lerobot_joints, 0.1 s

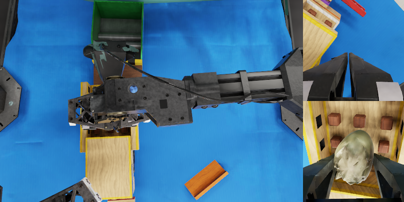R joints 7 38 -41 -2 82 92, -59 96 164, 2 21 -98, 9 -97 -21, 40. L joints -36 8 -7 -1 89 13, -238 150 220, 0 1 -100, -65 76 1, 0. Camera -134 11 681, 21 -2 -98, 1 -100 2
{"right_j1.pos": 6.8, "right_j2.pos": 37.6, "right_j3.pos": -40.8, "right_j4.pos": -2.0, "right_j5.pos": 81.7, "right_j6.pos": 91.7, "right_grip.pos": 66, "left_j1.pos": -36.2, "left_j2.pos": 8.5, "left_j3.pos": -7.1, "left_j4.pos": -0.6, "left_j5.pos": 88.9, "left_j6.pos": 13.1, "left_grip.pos": 0}

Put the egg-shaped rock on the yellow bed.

{"right_j1.pos": 6.8, "right_j2.pos": 37.1, "right_j3.pos": -40.8, "right_j4.pos": -2.1, "right_j5.pos": 81.9, "right_j6.pos": 92.5, "right_grip.pos": 48, "left_j1.pos": -36.9, "left_j2.pos": 9.0, "left_j3.pos": -7.3, "left_j4.pos": 0.0, "left_j5.pos": 89.4, "left_j6.pos": 12.9, "left_grip.pos": 0}
